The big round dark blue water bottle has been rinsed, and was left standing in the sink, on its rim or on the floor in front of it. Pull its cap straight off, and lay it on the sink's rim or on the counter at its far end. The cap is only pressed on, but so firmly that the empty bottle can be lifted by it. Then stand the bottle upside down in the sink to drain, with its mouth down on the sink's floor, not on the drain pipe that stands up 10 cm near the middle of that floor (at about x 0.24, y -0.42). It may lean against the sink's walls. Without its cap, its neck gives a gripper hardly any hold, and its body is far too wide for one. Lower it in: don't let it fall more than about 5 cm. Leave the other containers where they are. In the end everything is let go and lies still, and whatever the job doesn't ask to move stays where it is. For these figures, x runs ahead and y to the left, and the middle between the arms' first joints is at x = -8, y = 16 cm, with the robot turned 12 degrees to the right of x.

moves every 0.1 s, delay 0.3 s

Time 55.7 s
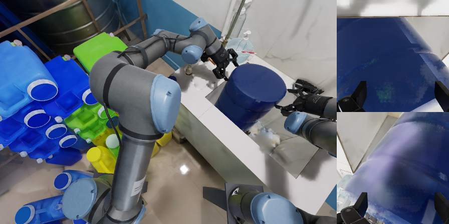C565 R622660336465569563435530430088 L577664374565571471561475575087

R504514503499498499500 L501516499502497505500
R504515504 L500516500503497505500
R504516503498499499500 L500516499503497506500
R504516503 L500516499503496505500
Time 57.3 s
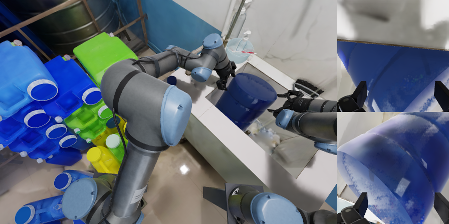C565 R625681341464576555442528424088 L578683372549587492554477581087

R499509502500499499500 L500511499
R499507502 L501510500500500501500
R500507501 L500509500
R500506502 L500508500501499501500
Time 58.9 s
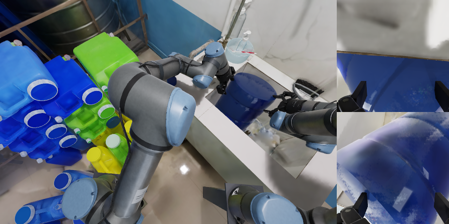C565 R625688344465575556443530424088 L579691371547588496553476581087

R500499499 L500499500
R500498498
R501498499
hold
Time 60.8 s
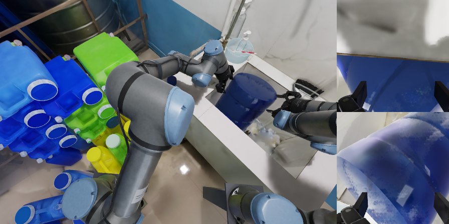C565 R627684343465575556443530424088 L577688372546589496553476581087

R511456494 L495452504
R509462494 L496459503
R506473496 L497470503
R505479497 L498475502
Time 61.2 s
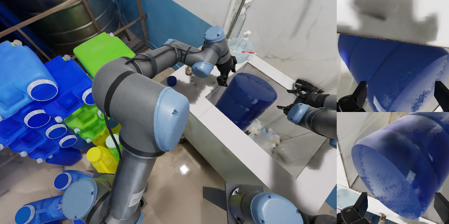C565 R631670341465575556443530424088 L576674373546589495553476581087

R503490498 L499486501
R501496499 L499492501
L500497501
L500498500
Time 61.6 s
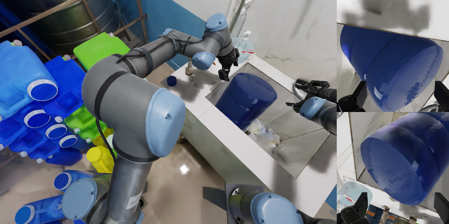C565 R633658339465575556443531424088 L575662374546589496553476581087

L500498500
hold
L500498500
L500498500
L500498500
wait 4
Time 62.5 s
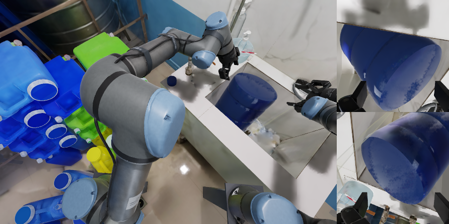C565 R634658339465575556443531424088 L575661374546588496553476581087

hold
hold
hold
hold
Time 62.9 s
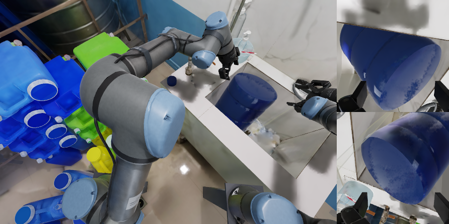C565 R634658339465575556443531424088 L575661374546588496553476581087

hold
hold
hold
hold
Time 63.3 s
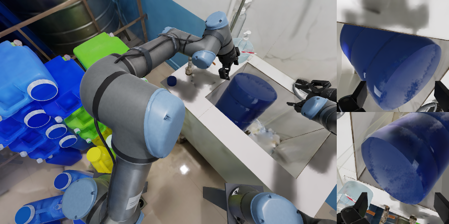C565 R634658339465575556443531424088 L575661374546588496553476581087

hold
hold
hold
hold
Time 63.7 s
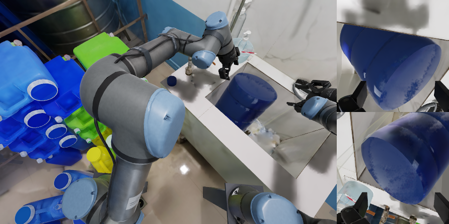C565 R634658339465575556443531424088 L575661374546588496553476581087

done
